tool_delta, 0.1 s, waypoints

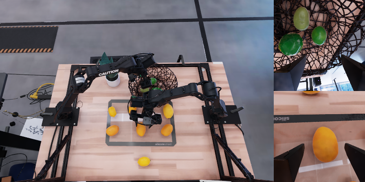R 31 937 212, -19 84 -50, -98 -15 12, 69. L 59 855 500, 38 88 28, -25 -19 95, 64. Camera 1014, -1 91 42, 100 1 0

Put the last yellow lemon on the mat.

R543481513497483525501 L500500500500500499501
